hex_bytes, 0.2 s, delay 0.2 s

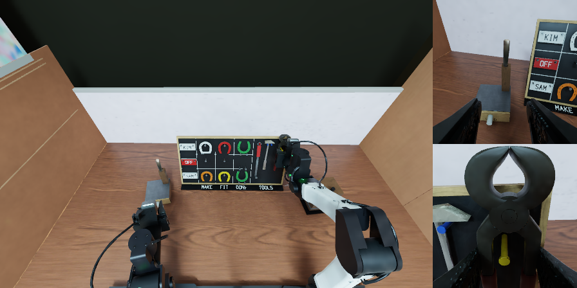R 298 621 551, 3 29 96, 100 1 -3, 48. L -235 609 286, -22 15 96, 98 1 22, 41. Camera 849, -1 72 70, 100 2 0

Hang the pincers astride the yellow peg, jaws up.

80F8007FA801808801F348008008008008008008D7
